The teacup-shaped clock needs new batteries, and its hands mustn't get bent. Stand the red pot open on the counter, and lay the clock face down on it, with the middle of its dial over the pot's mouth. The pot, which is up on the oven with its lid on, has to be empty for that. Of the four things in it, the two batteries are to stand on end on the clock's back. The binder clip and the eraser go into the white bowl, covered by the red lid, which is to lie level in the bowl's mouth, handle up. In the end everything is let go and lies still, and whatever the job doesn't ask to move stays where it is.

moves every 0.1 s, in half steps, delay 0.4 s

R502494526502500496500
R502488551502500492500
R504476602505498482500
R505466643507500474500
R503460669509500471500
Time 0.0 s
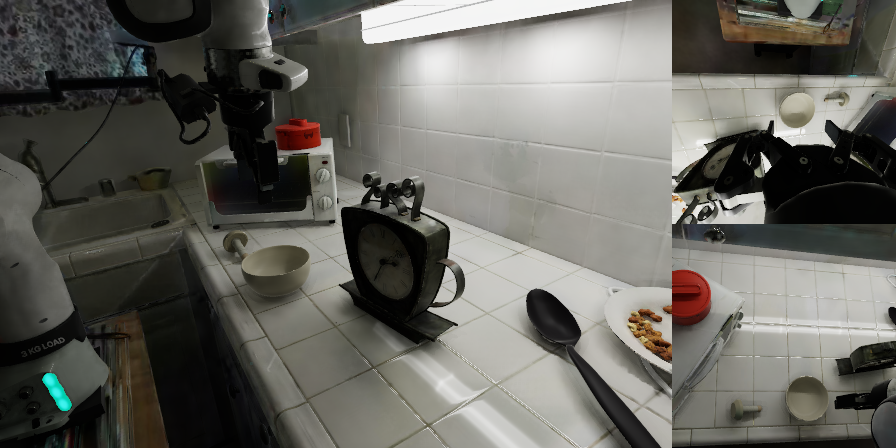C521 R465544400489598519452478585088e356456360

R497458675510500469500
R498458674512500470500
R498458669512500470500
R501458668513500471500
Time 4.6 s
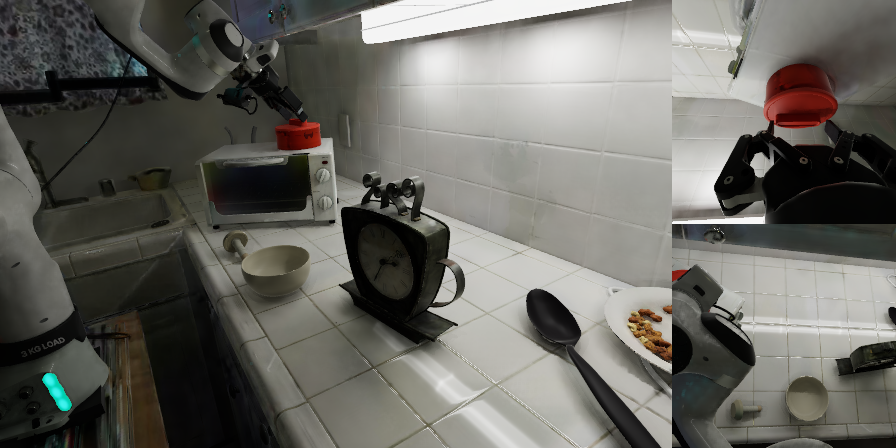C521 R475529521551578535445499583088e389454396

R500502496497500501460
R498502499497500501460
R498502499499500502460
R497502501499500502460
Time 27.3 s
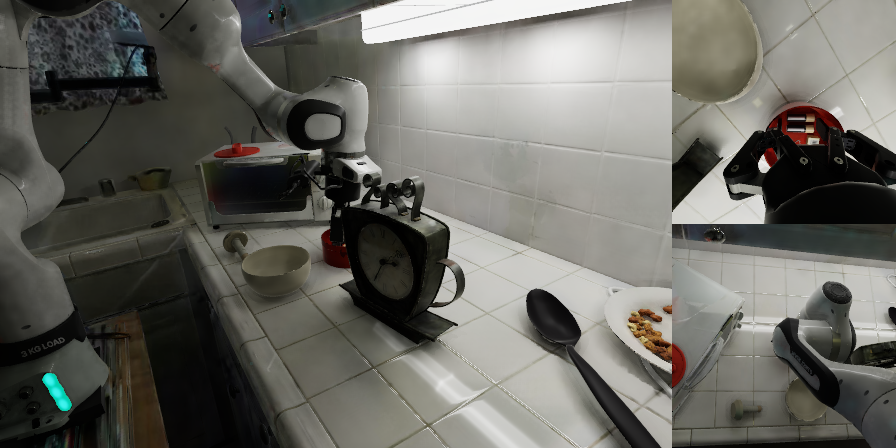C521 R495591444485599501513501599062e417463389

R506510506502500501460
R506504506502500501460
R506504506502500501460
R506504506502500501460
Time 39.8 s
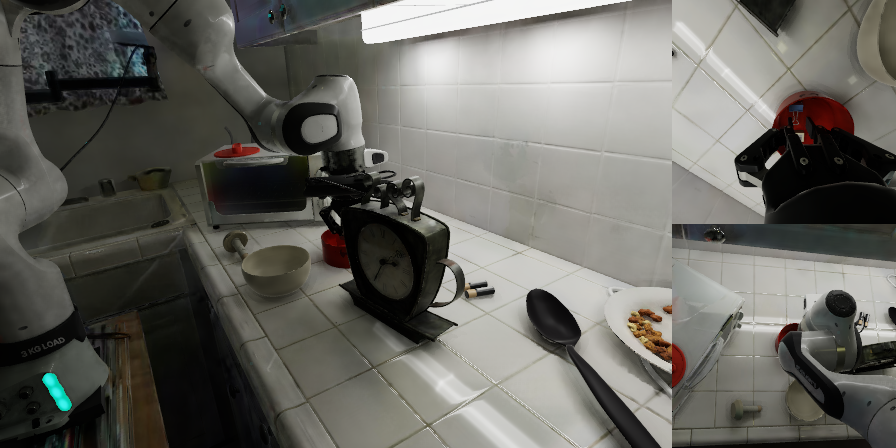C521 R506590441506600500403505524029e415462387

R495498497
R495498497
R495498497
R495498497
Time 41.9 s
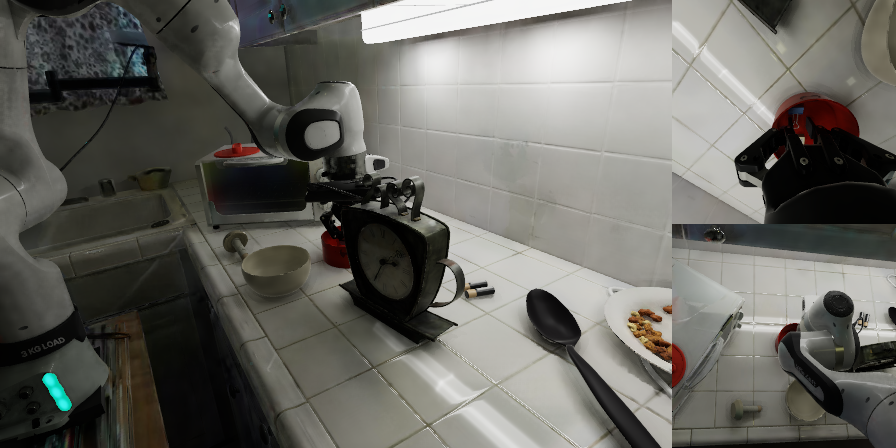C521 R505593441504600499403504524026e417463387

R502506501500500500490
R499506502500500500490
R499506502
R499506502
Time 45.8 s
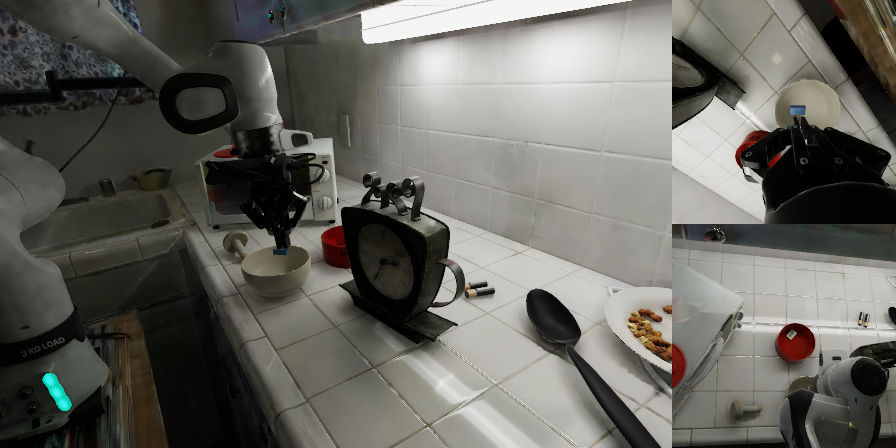C521 R470574418507600500403507523011e367452385

R501502503
R501502503
R501502503
R501502503
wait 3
R503498504
R503498504
R503498504
hold
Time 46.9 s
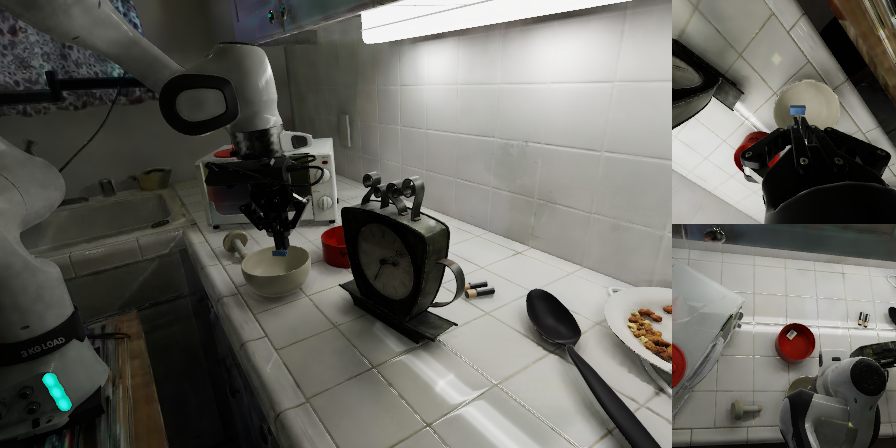C521 R470575418506600500403506523011e367452385

hold
hold
hold
hold
R498520499
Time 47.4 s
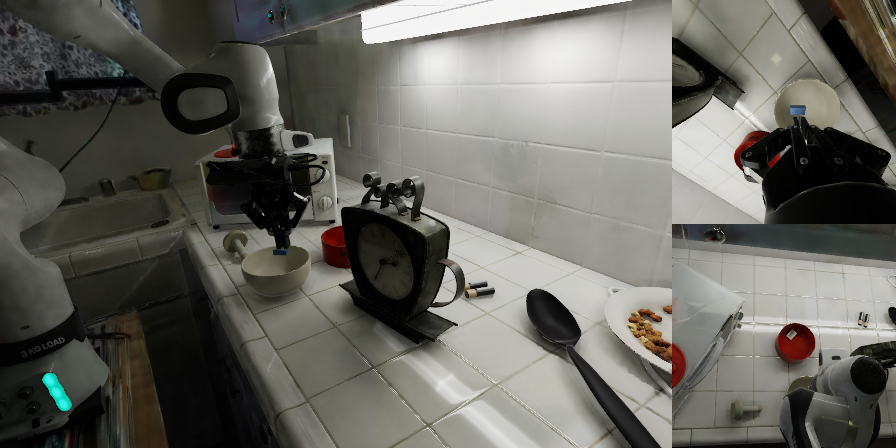C521 R470575418506600500403506523011e368452385

R498540499
R498562499
R501580498
R503580495
R505574491
R507552490
R507536490498502495490
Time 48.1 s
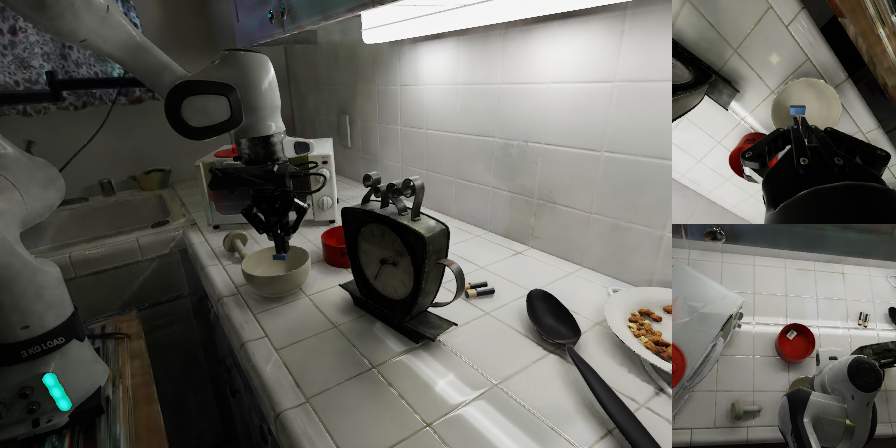C521 R469580419504600500403503523011e372451385

R507520490497502494490
R507510490497502494490
R507506490498502492514
R507504490498502492511
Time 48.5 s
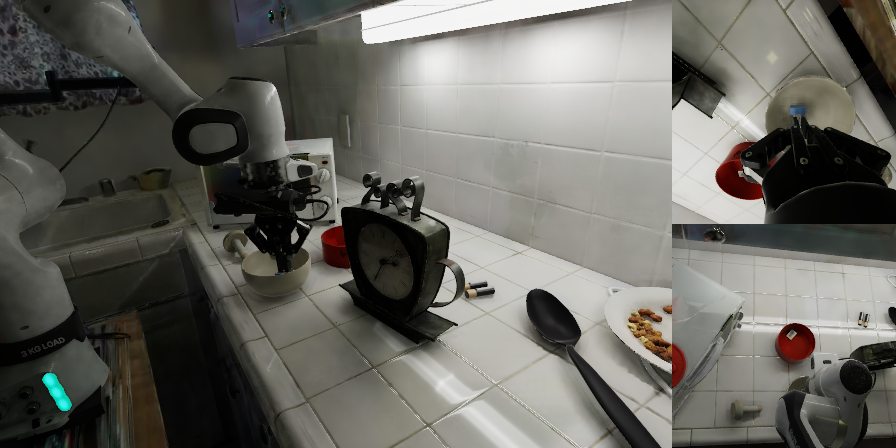C521 R469589419502600501403502523011e379451386

R507504490498502492511
R507504490498502492500
R505506491498500495500
R499506493
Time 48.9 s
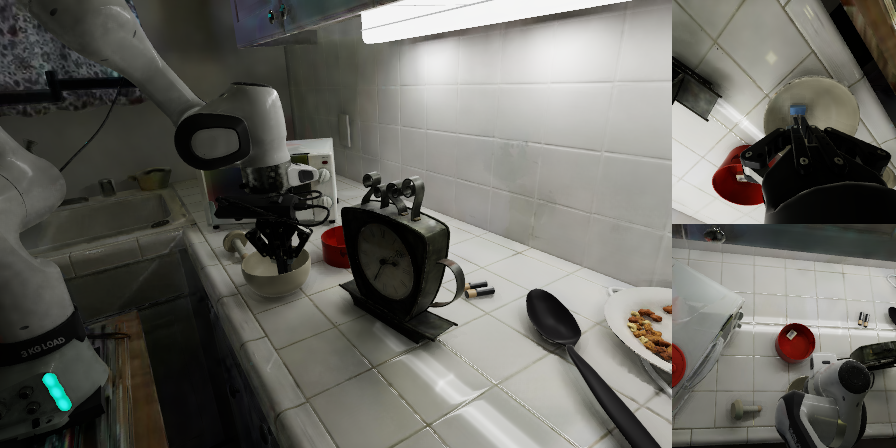C521 R469590419502600501403502524020e381451386

R498504495
hold
hold
hold
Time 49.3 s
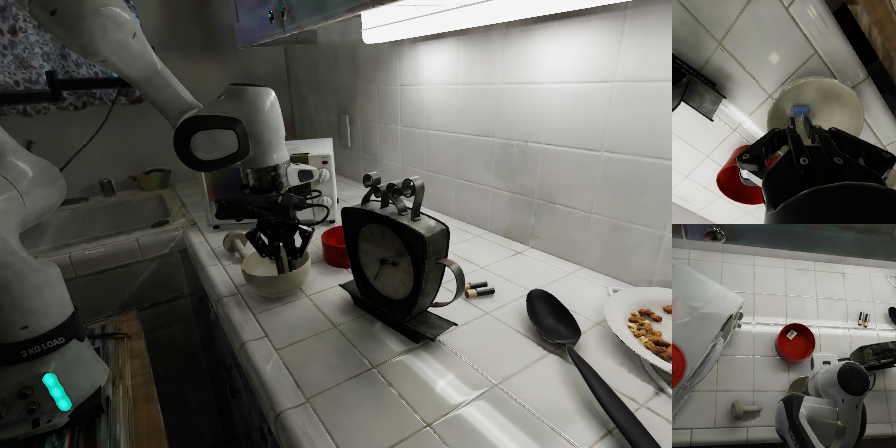C521 R470590418505600500403505524022e381451386

hold
R500480500
R500462500
R502426501
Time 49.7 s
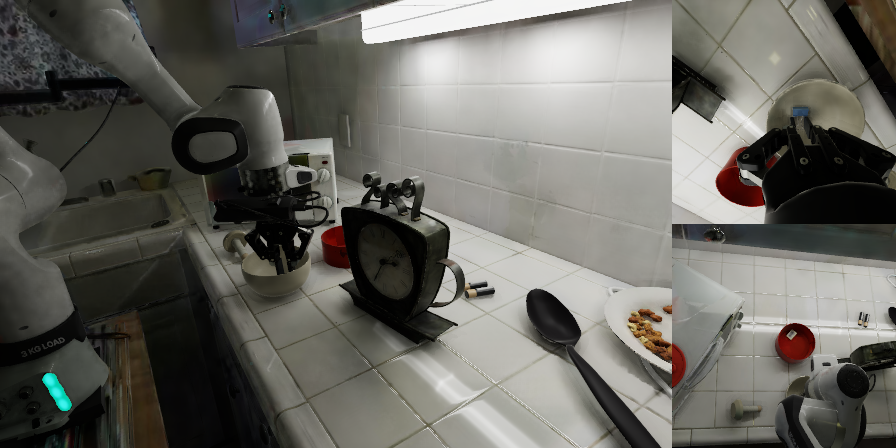C521 R470591418505600500403505524022e380451386

R499394502
R512390516500478500500
R524400531502456501500
R543436555502422501515
R561468569501396503515
R577492577500380504512
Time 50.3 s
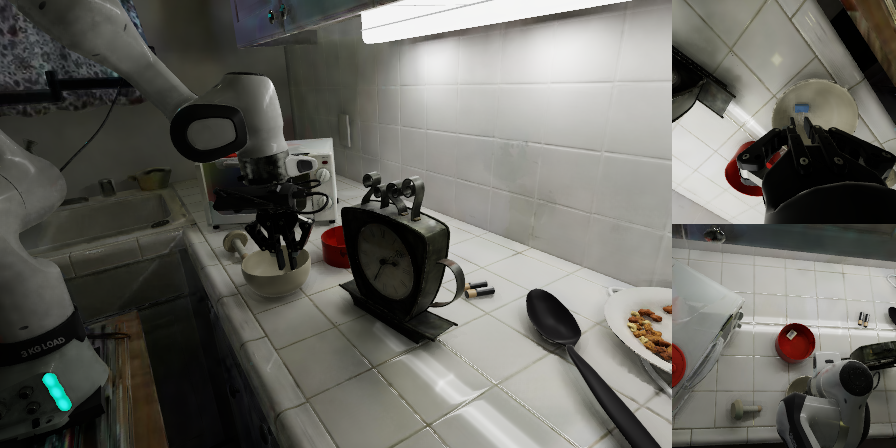C521 R472582418507600498403507523022e376451385

R587508583499374506500
R597514586499370506500
R603518587497370505500
R602518584498372504500
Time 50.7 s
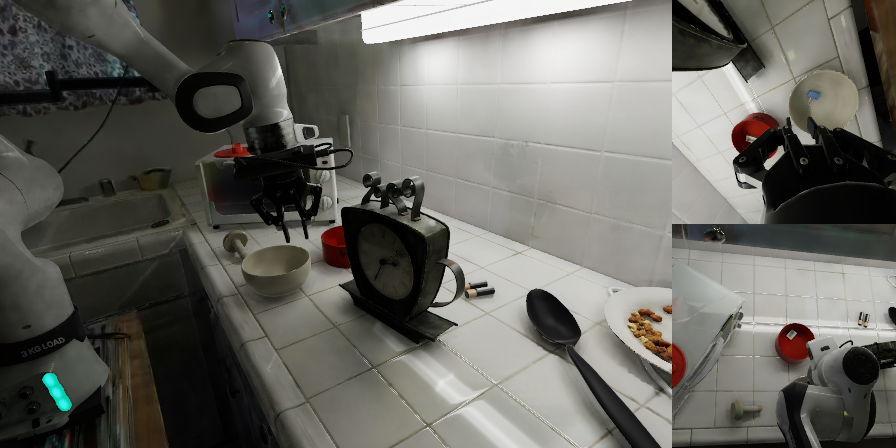C521 R479573426512599501403512480037e376451385

R599516582498376504500
R581514566497400505500
R561512551497422505500
R538508531497450505500
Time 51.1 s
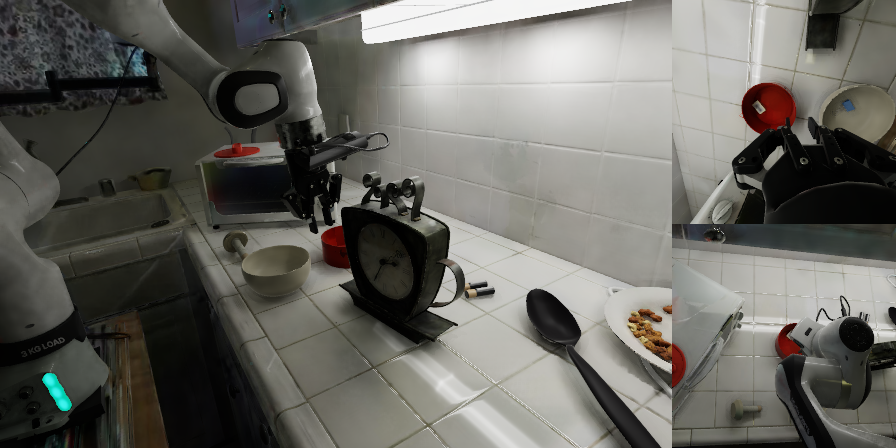C521 R492574438511599506434512426036e391453386

R520504518498470508500
R507500508498482508500
R503498504498488508500
R499498502499492506500
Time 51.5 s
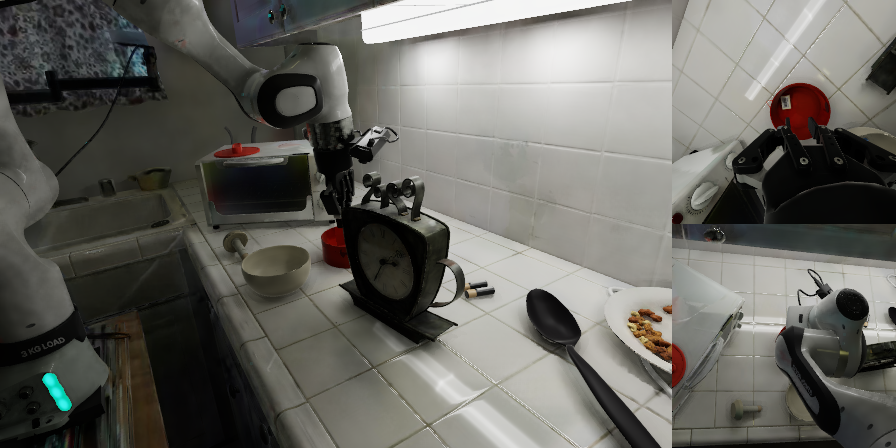C521 R502576446509599510470512405036e403456389

R499498502499492506500
R499500502499494506500
hold
hold
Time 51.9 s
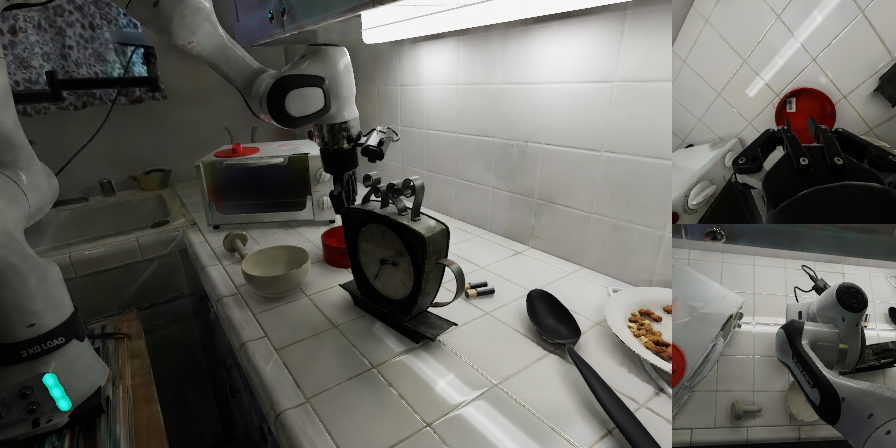C521 R503576447508599510475511404036e406458389

hold
hold
hold
hold
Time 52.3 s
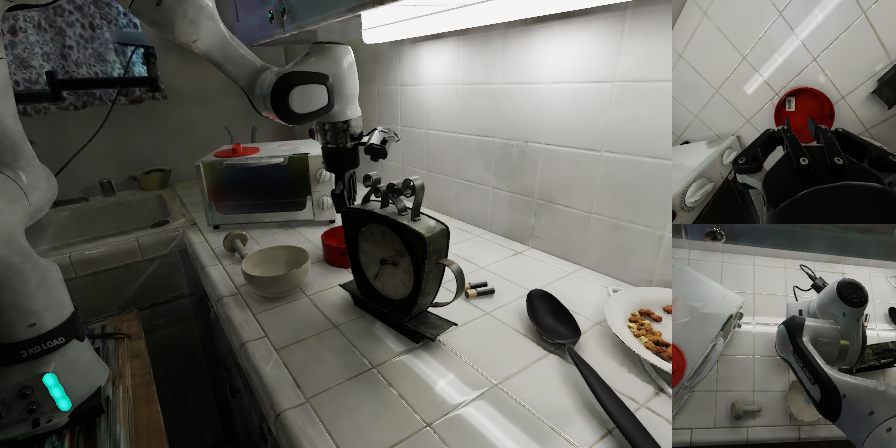C521 R503576447505599508477509403036e407458390

hold
hold
hold
R498514499
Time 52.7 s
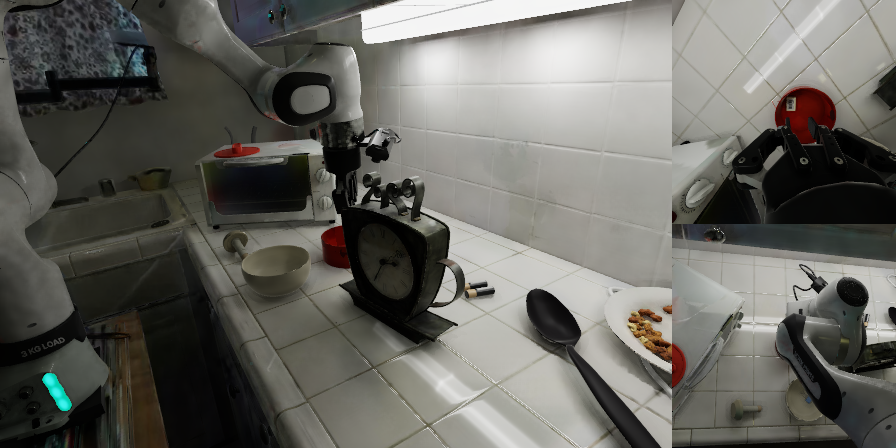C521 R503576447505599509477510403036e407458390

R498528499501498503500
R502552505502496505500
R506572510501494507500
R512570516
R520562522
R522540518
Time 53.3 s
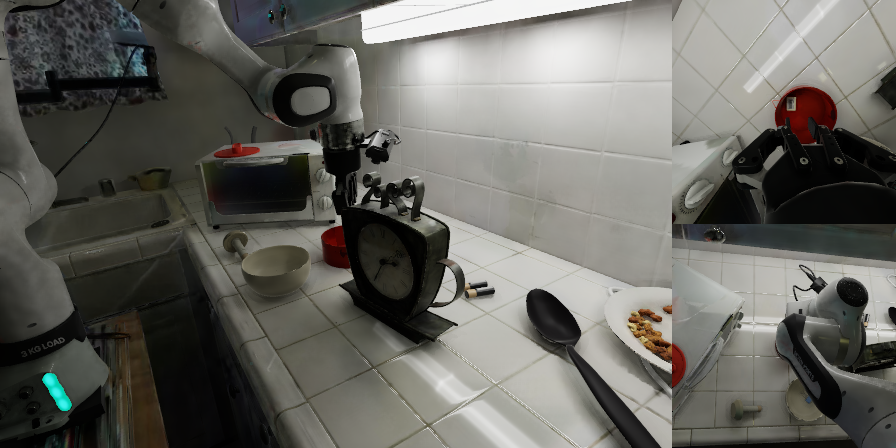C521 R502578447503600509477510403036e409459390

R520522513
R519508508501500494500
R518502505501500494500
R516502504501500494500
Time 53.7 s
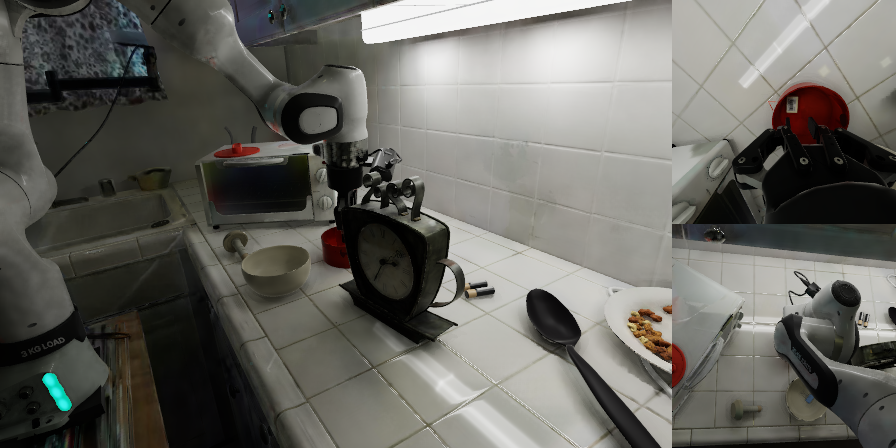C521 R502587449498600509479509403036e414462391

R511504501
R507506499
R504506497
R501504498
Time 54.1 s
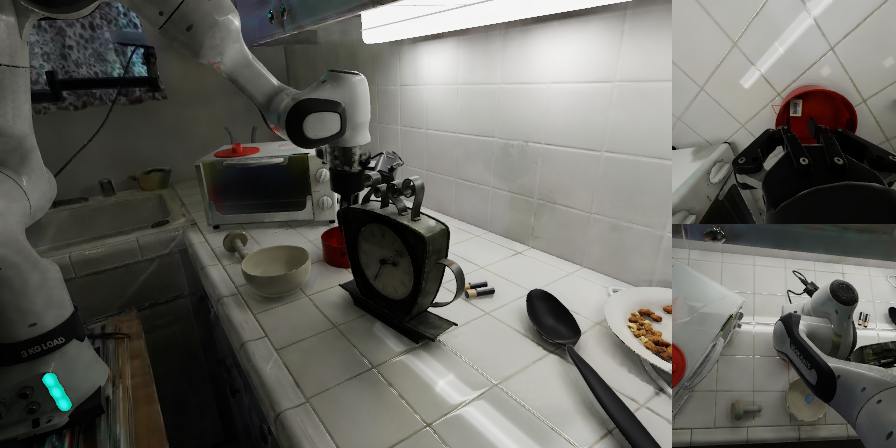C521 R503588450499599510479510403036e416463392

hold
hold
hold
R498504499
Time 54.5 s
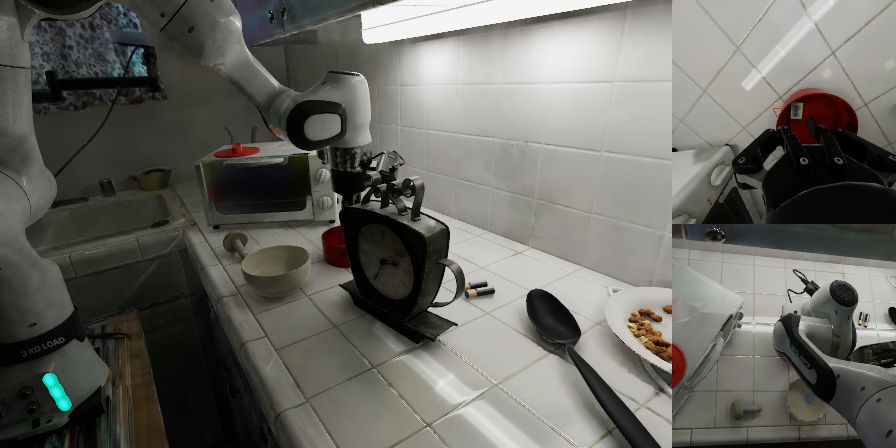C521 R504589450501599510479510403036e416463392

R498508499
R498516499
R498524499
R498524499
R496520498
R496512498
R496506498
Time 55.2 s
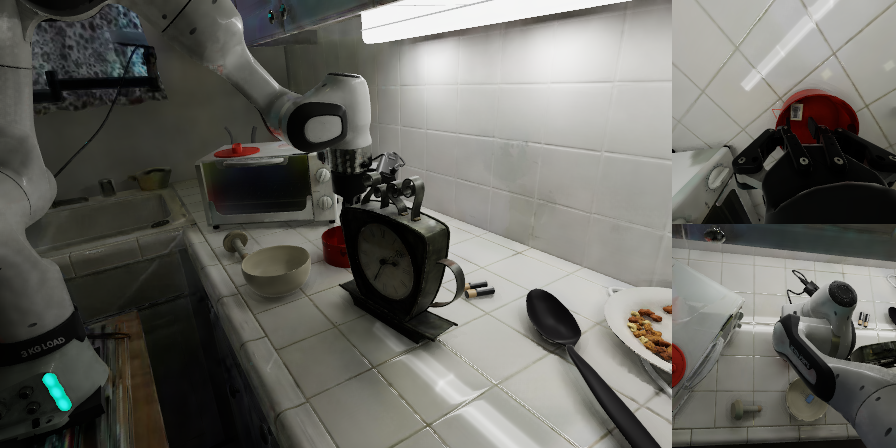C521 R504590450501599510480510403036e417464392

R496502498
R496502498
R496502498498502499464
R496502498498502499464
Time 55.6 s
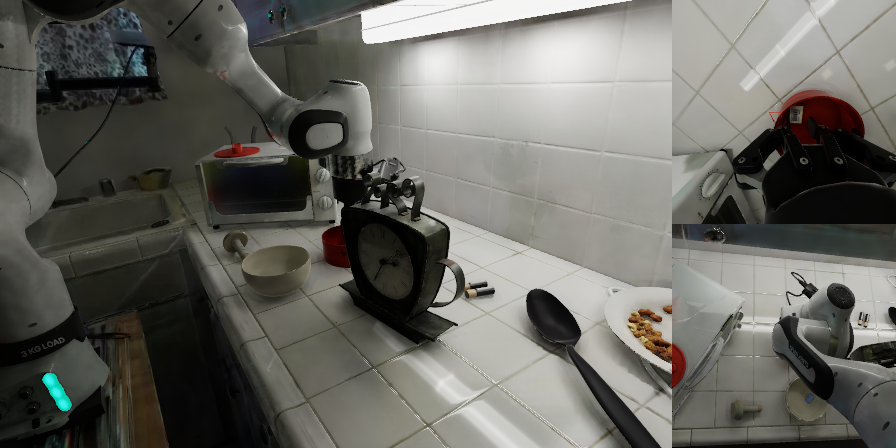C521 R504592450500599510480510403036e418464392

R496502498498502499467
R496502498500502500477
R496502498500502500480
R496500498500502500480
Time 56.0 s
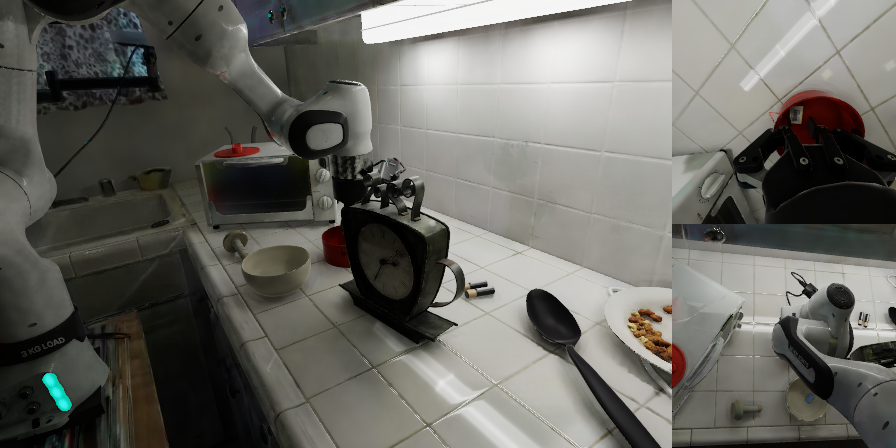C521 R504593450501600510480510403023e418464393

R496500498500500500480
R496500498
R496500498
R496500498
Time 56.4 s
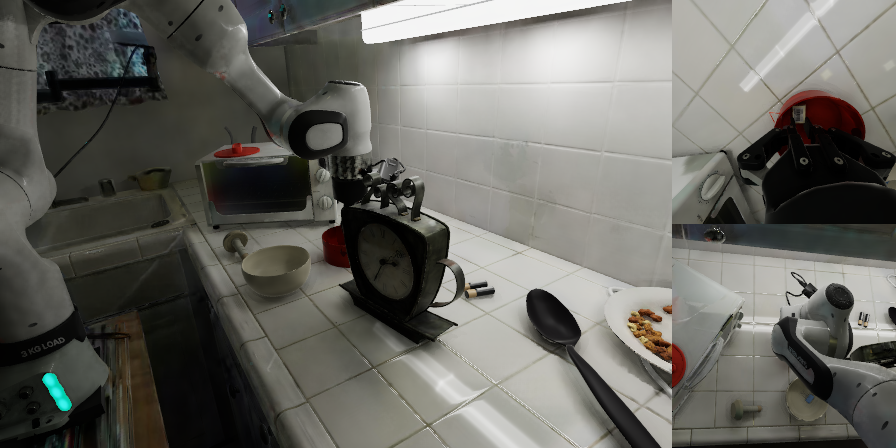C521 R504593450501600510479510403021e418464393

R496500498
R496500498
R496500498
R496500498
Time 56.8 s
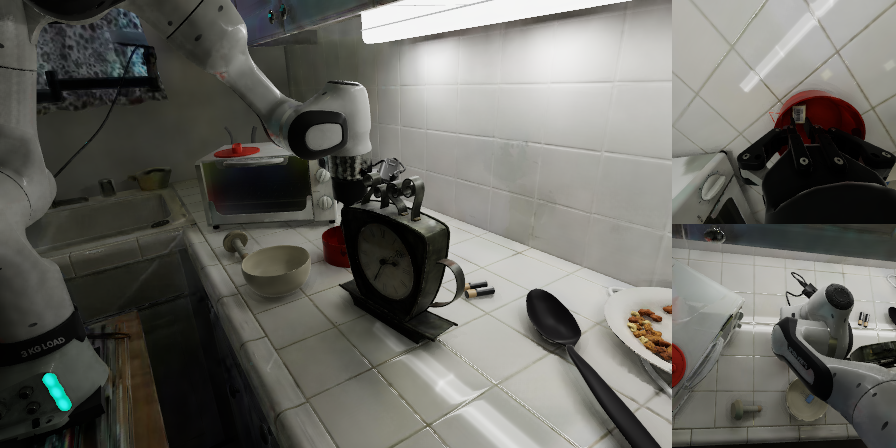C521 R504593450501600510479510403021e418464393

R496500498
R495486497
R496472495
R497442494
R498412492
R495388488
R494376486
R457402466
R420432446
R383464426
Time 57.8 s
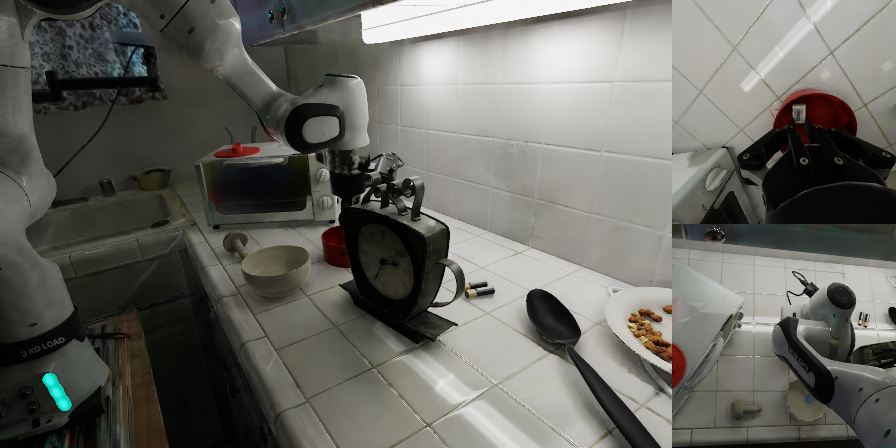C521 R504586448502600509479509403021e413462391

R358480413
R352484408
R353482406
R359482407506498494490
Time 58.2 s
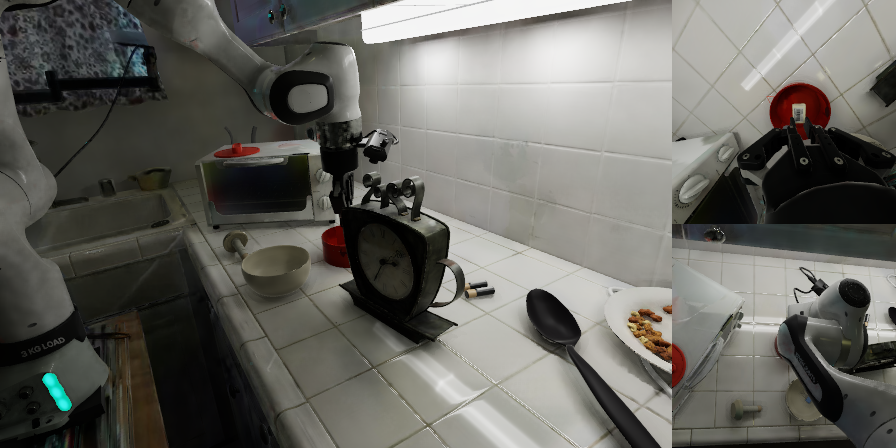C521 R496576443502600508478508403021e402456388

R365482410506498494490
R394482432506498492490
R419480452506498492490
R457478479506498492490e420508462
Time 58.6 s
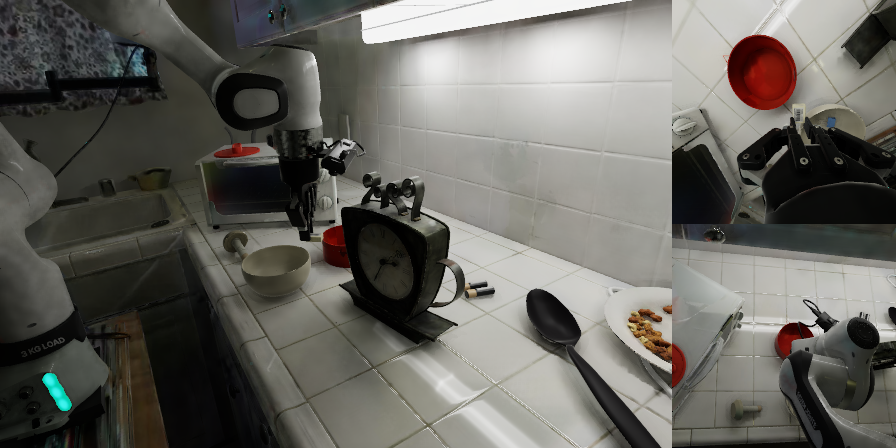C521 R475577429498600507478507403021e383452384

R484478496506496492490e454506471
R502478508506496494490
R511482508505496496490
R517482507503496495490
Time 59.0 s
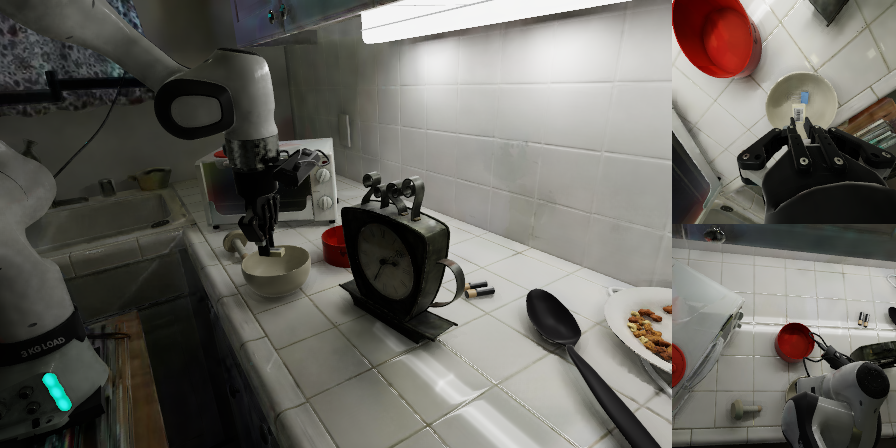C521 R459577418499600507477506403021e366452379

R517484507503498495490
R515484506
R512486504
R509490505
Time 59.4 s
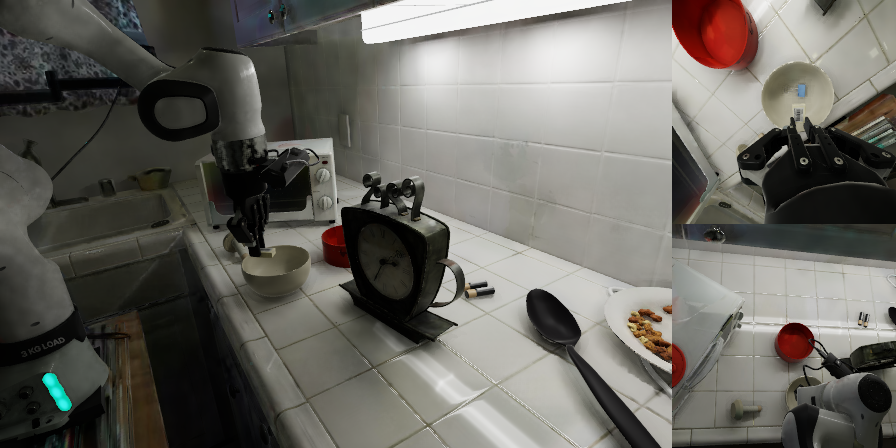C521 R457577418500600509477508403021e362452376

R505494503
R504498502
hold
hold
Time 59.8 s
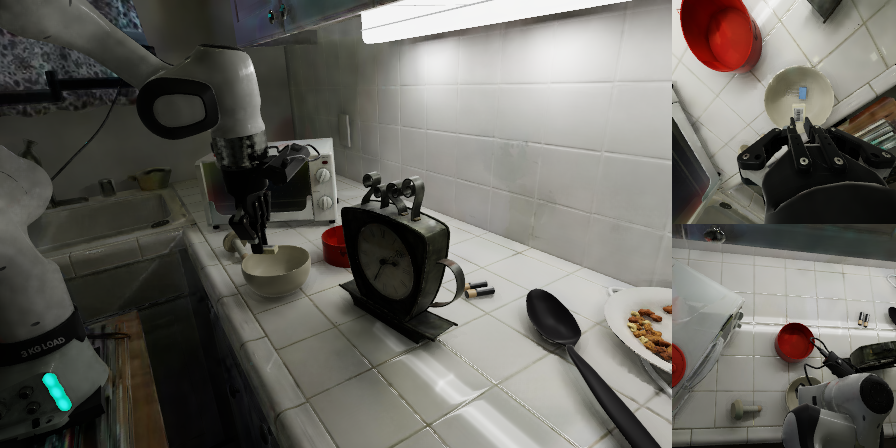C521 R459575418502600510478510403021e362452376

hold
hold
R496522498
R497542496
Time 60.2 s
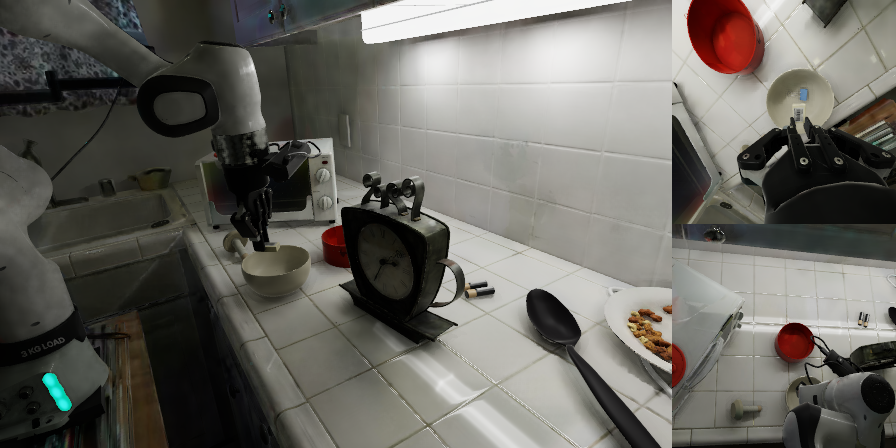C521 R460575419502599510479510403021e362452376

R497564496
R499582497
R498580499e571494506
R497572501e567496502
R497552501
R498536499
R498522499
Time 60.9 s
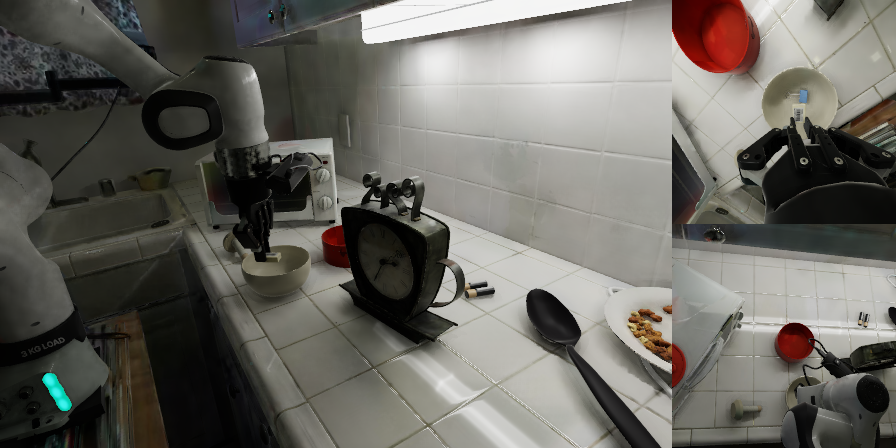C521 R459583418501600509479509403021e368451377

R499514497
R499510497499500497514
R499508497499500497514
R499508497499500497514
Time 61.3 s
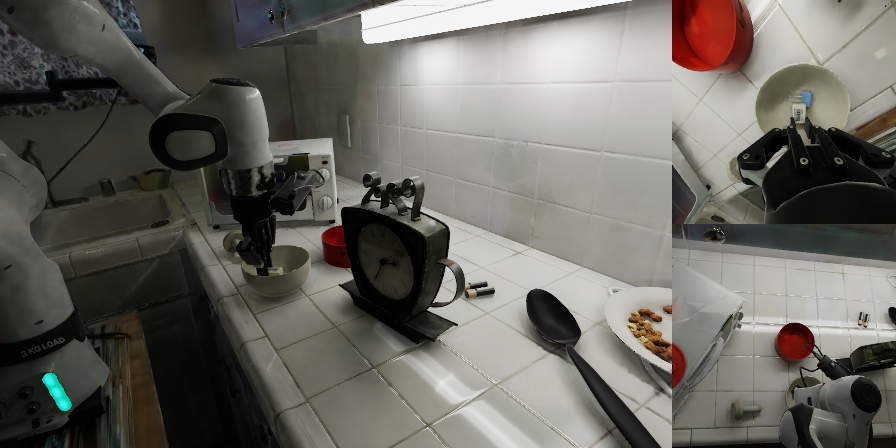C521 R459588418500599510479510403021e374451377

R499508497499500497507e505500491
R497508496e505500491
R496508498
R496504500
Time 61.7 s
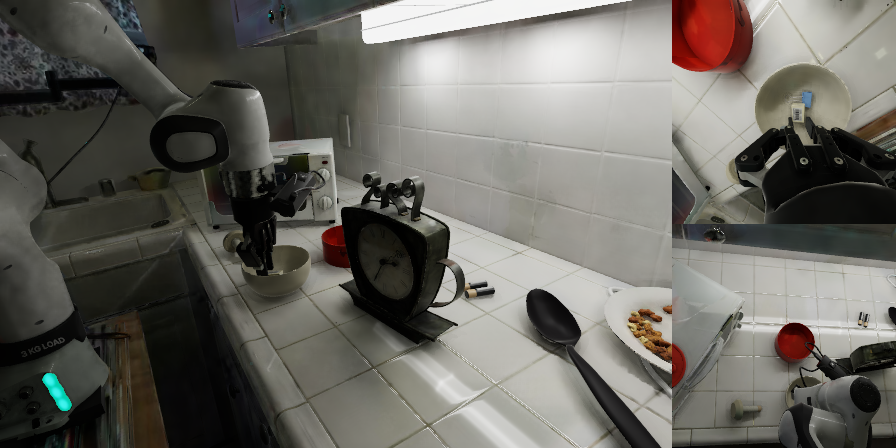C521 R459589418500599510479510403035e375451377

hold
hold
hold
hold
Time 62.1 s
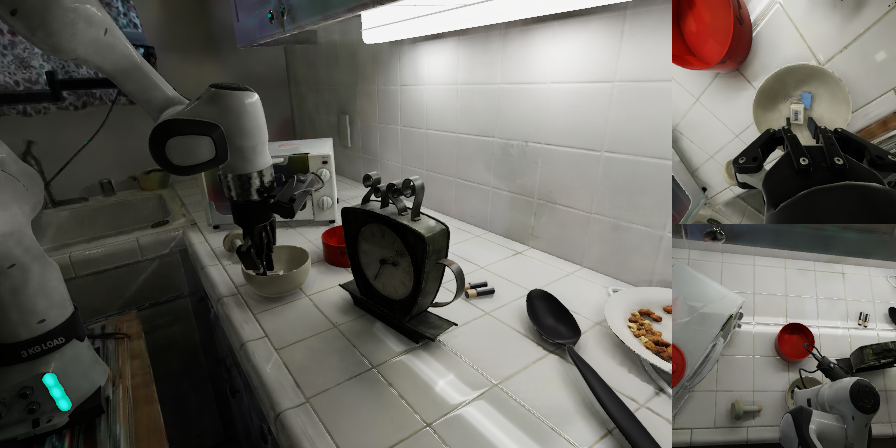C521 R459590418501599510480510403035e376451377

hold
hold
R500478500
R502460501
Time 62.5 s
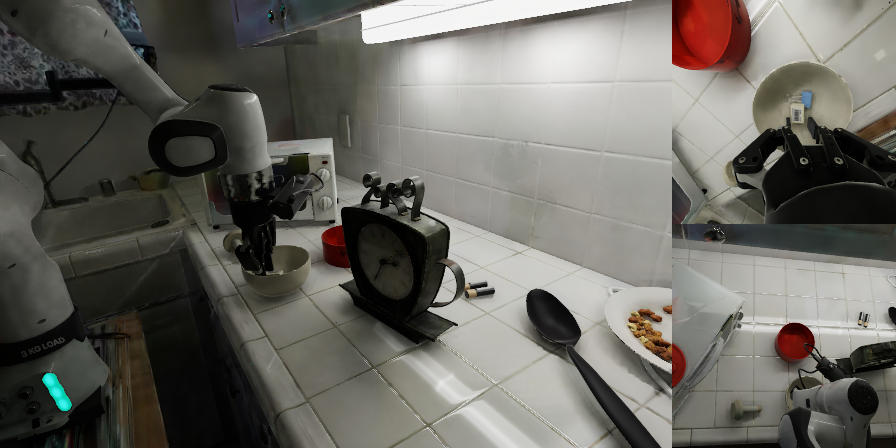C521 R459590418501600510479510403035e376451377

R501422503
R497390501
R484374534499512502500
R472372565498524504500e417512465
R457384606495538504517e436510480
